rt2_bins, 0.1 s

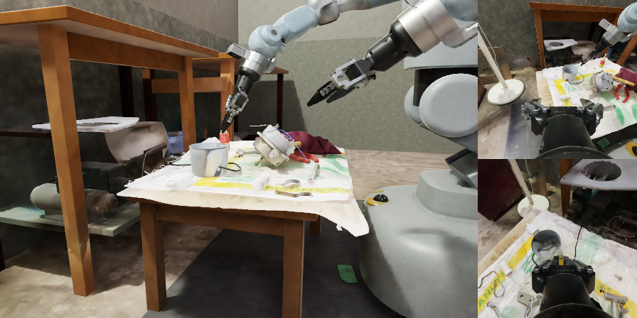R 582 78 118, 33 35 -87, 61 -79 -9, 12. L 291 324 204, 77 -23 -59, -27 -96 3, 104. Camera 237 983 230, 31 -93 -20, -95 -31 -1

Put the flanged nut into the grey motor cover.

0 130 143 121 130 125 138 255 128 128 128 128 128 128 0
